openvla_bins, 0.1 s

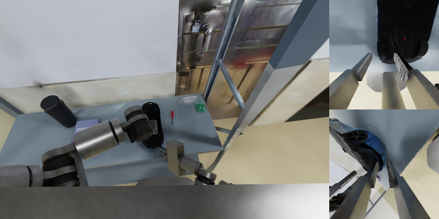R -17 209 805, -61 -10 79, 9 98 19, 16. L -105 134 793, 0 43 90, 99 -11 5, 39. Base. Camera 828, -1 -55 -83

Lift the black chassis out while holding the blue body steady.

128 128 128 128 128 128 49 127 127 128 129 128 128 120 128 128 128
